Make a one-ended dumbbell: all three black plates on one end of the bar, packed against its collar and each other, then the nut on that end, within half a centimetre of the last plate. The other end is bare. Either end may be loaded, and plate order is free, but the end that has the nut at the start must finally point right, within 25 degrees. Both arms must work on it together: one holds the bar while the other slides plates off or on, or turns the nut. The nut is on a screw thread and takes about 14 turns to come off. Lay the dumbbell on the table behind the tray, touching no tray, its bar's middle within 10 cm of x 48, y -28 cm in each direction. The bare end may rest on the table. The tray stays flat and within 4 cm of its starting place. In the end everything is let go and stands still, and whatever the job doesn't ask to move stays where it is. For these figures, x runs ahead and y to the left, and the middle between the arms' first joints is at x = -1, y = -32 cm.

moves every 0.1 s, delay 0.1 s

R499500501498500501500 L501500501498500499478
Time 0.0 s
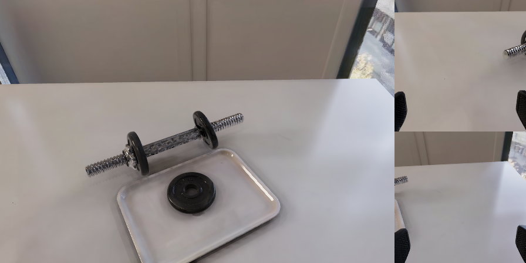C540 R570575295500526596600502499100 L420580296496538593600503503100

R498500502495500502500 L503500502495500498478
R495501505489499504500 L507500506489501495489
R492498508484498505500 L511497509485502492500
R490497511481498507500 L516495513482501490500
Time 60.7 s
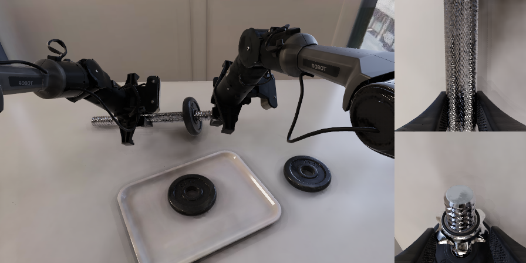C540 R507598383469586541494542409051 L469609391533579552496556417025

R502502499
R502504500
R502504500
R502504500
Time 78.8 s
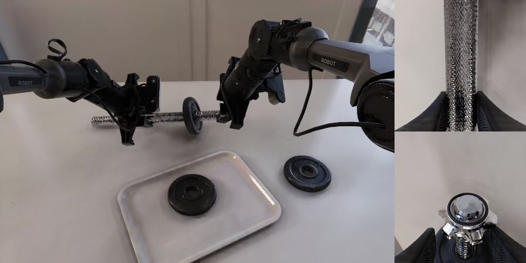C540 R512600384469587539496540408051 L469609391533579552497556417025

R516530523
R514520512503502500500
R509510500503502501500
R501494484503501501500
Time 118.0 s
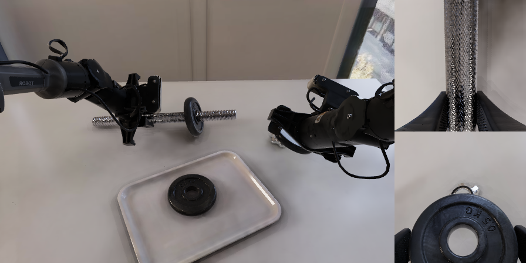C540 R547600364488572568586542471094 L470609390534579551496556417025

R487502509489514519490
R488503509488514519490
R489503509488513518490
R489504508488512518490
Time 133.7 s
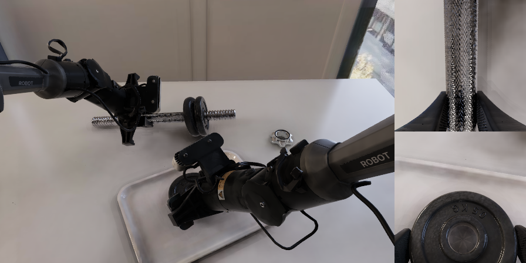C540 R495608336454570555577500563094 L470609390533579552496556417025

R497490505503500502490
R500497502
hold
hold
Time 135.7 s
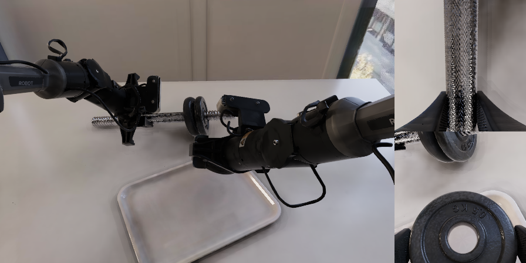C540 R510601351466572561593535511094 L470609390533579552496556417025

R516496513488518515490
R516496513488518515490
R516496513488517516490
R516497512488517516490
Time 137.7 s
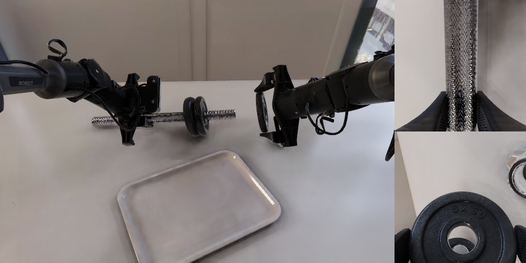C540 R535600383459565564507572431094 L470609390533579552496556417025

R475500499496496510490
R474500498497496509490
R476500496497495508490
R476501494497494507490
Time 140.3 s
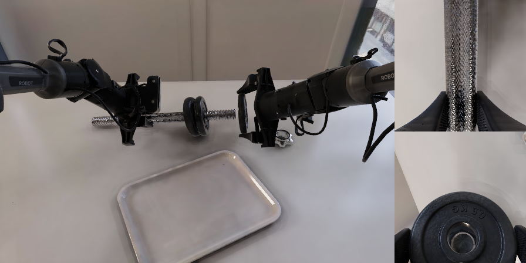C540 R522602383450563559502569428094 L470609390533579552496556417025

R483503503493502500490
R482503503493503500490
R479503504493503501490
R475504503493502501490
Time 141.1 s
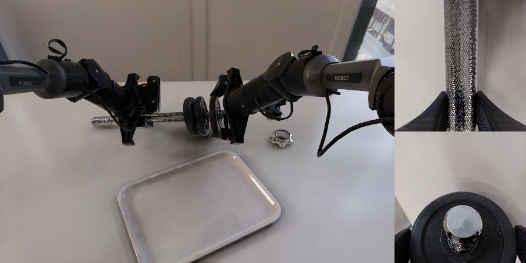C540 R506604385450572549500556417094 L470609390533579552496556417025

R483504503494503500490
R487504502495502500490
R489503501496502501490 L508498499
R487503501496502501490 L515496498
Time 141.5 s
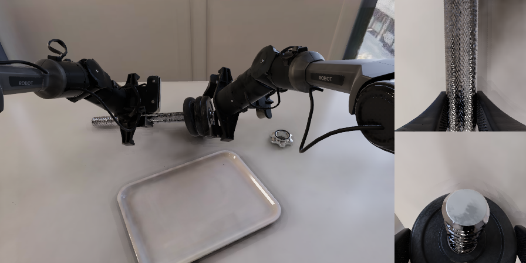C540 R504604385452576544499550413094 L470609390533579552496556417025

R483503500494503502490 L523494498
R480503498493503503490 L533491497
R478503497492503503490 L539490496
R476504496491503504490 L545488494501503499490
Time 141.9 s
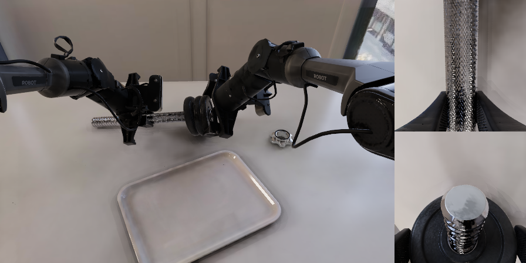C540 R504604386454579540498544410094 L470609391529581551498554416025

R476504494490502504490 L544489494502504498490
R476504493490502505490 L541489493502504497490
R476504492492501504490 L539489493502505497490
R476503492494500504490 L539489493502505497490
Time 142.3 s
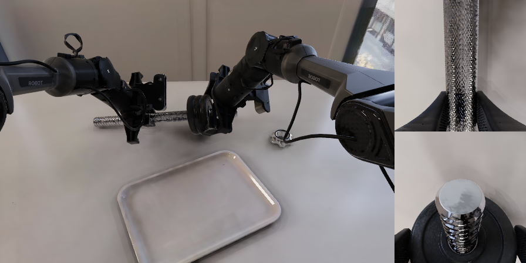C540 R504604387454583533494534406094 L471609391527581551498554416025

R479503494496500504490 L532491494502505496490
R482503495498499504490 L527493494502505496490
R484503495499499504490 L523494495502506497490
R485503496499499504490 L520494495502505497490
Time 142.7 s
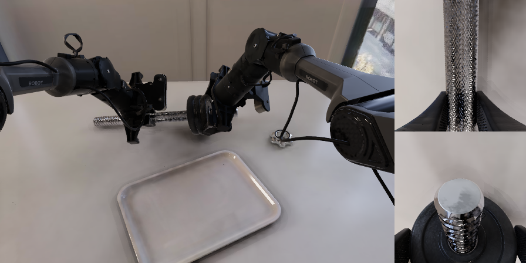C540 R504604386454583531493531405094 L471609391528581552498554416025

R487504497500499504490 L518495495502505497490
R488503497500499503490 L515496495501504497490
R490504498500499503490 L512496495501504498490
R492504498500499503490 L510497495501503498490
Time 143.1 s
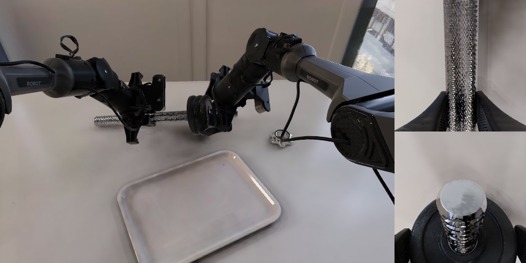C540 R504604386454583530493531405094 L471609391530580552497555417025

R493503499500499503490 L507498496501503498490
R493504499 L507498496500503498490
R493503499 L507497497
R493504499 L507497497
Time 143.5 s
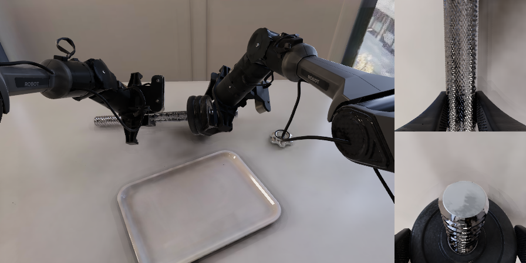C540 R504604386453583530494531405094 L471609391531579553497556417025

R493504499 L507497497
R493503500 L507497497
R492504499 L507497497
R493503500 L507497497
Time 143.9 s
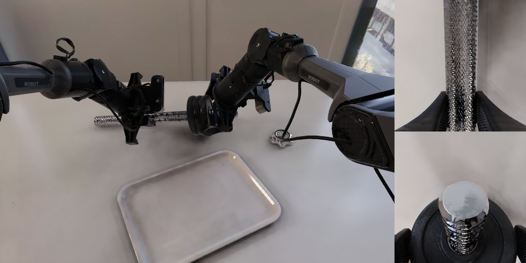C540 R504604386452583530493530405094 L471609391532579553497556417025

R493503500 L507497497
R494503500 L506497497
R494503500 L506497498
R494503500500500501514 L506498498
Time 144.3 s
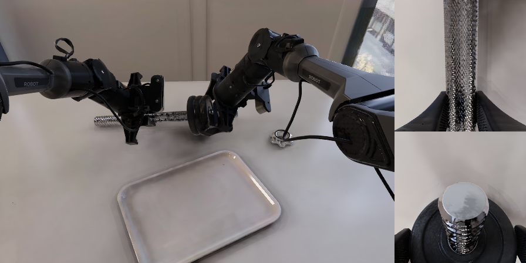C540 R504604386452582530493530405094 L471609391532579552497556417025

R494503500500500501507 L506498498
R494503500500500501506 L506498498
R501506499 L505498498
R509508499498501497500 L505498498
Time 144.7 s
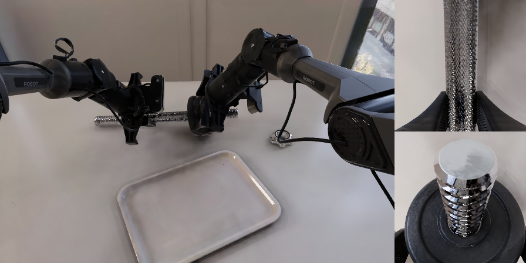C540 R498603386448580531493532406099 L471609391532579552497556417025

R512509501498501497500 L505498498
R513506500500500496500 L504498499
R512502498502498495500 L504498499
R513494496508495492500 L502498500
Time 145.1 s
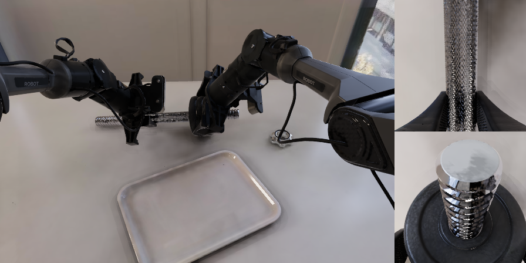C540 R501605385450581530494531405099 L472609390533579551495555417025

R512483496513492490500 L500498502
R512475496517489488500 L499498503
R511473495519488487500 L499498502
R513474495520487486500 L499498502
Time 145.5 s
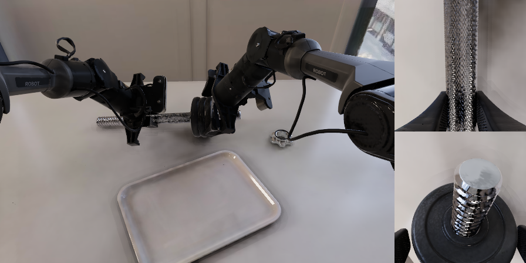C540 R505600383456582536507543410100 L473609390533580551495555417025

R516477495520487485500 L499498502
R518484492518487484500 L499498502
R520489490516486483500 L499498502
R521494490515486482500 L499499502
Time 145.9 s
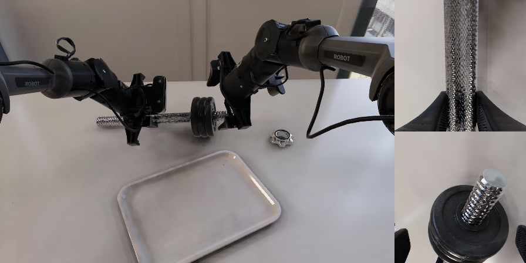C540 R511594381463581546526557422100 L473609390533580551495555417025

R522496490515486482500
R523499491515486482477
R524501492514485481477
R525502492514485481487
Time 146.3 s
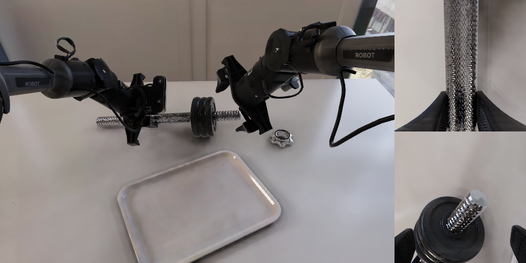C540 R518595378470580552548560436078 L473609390533580551495555417025

R526503493513485481500
R526503493513485481500
R525502493513485481500
R525502493512485481500
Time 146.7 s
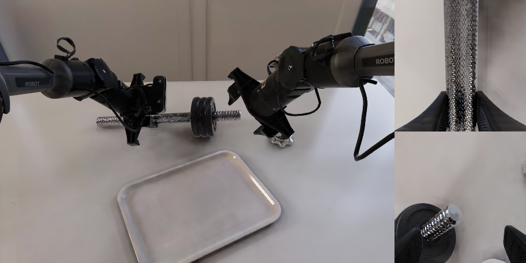C540 R526597375477579557569555452077 L473609390533580551495555417025

R524502493512485481500
R525502492512485481500
R524502492512484481500
R525502492511484481500
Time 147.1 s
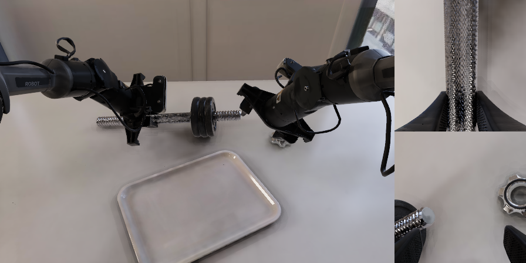C540 R534599372482576562585544470077 L473609390533580551495555417025

R524502493511484481500
R524502493511484481500
R524503492510484481500
R516500495508489486500
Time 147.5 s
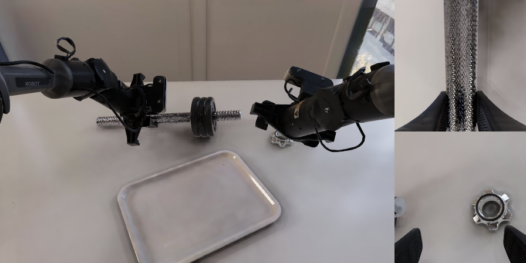C540 R543601369485573567595529489077 L473609390533580551495555417025

R513501497507489487500
R512502499507490488500
R512503499507491489500
R510504501506492490500
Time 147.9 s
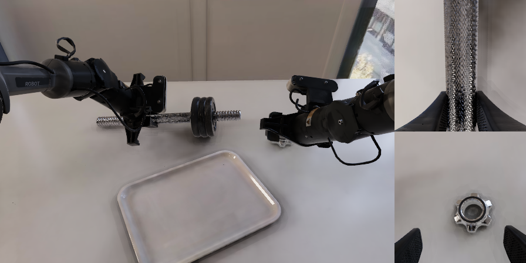C540 R547603368487571570599516503077 L473609390533580551495555417025

R506505503505492491500
R504507505504492492500
R504509504504493492500
R503508502503494494500
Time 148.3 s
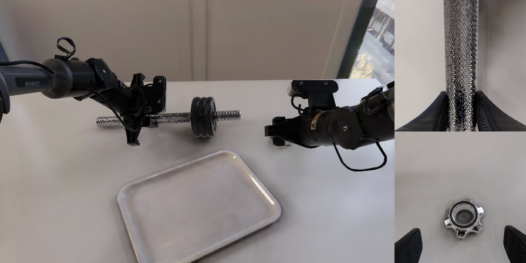C540 R549604369487568572599507511077 L473609390533580551495555417025

R501507503503494494500
R500507504502495495500
R499505503502496496500
R499503502501497497500
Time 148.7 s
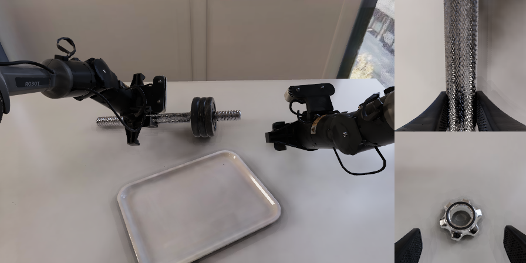C540 R549606370487568573599502516077 L473609390533580551495555417025

R499500502
R499499502
R499499502
hold
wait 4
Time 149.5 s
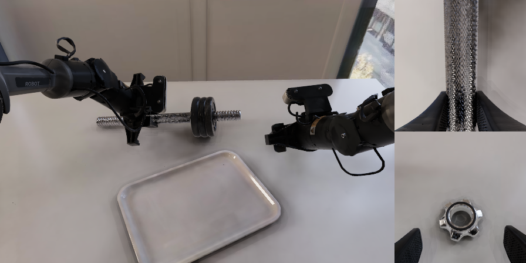C540 R549606371487567573599501517077 L473609390533580551495555417025

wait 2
R499505504
R498509509
R496515516
R495519521
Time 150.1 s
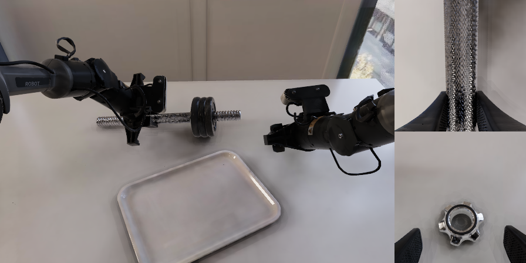C540 R548608373487567573598500518077 L473609390533580551495555417025

R496514516
R496510512
R496508509
R496506508
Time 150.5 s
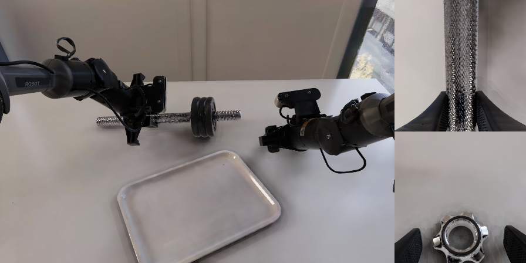C540 R548613378487567573598499519077 L473609390533580551495555417025

R497505505
R497502502
R498501500
R498500499500501502460
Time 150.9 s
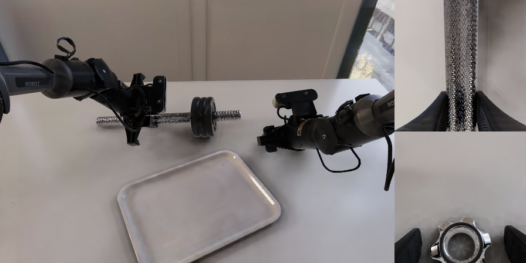C540 R548614380487567573598499519077 L473609390533580551495555417025

R498500499500501502460
R498500499500501502468
R498501499499501501486
R499501499499500501486
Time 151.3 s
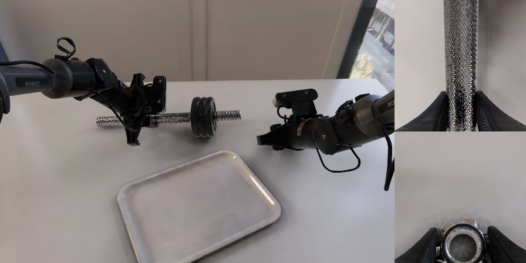C540 R547614380487567573598500518045 L473609390533580551495555417025

R499501499500500500486
R500495499
R499490499
R500487499
